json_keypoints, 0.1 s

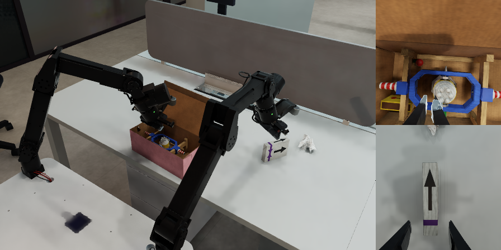R 547 -344 118, 33 -19 -92, -50 -87 0, 39. L 346 7 116, 46 2 -89, -2 -100 -3, 8. Camera -411 -663 833, 67 48 -57, 58 -81 0
{"right": {"points": [507.0, -321.2, 228.3, 561.8, -318.3, 117.6, 532.5, -369.4, 117.4]}, "left": {"points": [291.2, 5.3, 222.2, 346.2, -6.7, 115.4, 346.7, 21.2, 116.1]}}

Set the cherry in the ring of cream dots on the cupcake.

{"right": {"points": [507.0, -321.2, 228.1, 561.9, -317.8, 117.3, 531.9, -369.9, 117.2]}, "left": {"points": [291.2, 5.5, 224.4, 346.8, -6.9, 117.9, 347.3, 20.8, 118.5]}}
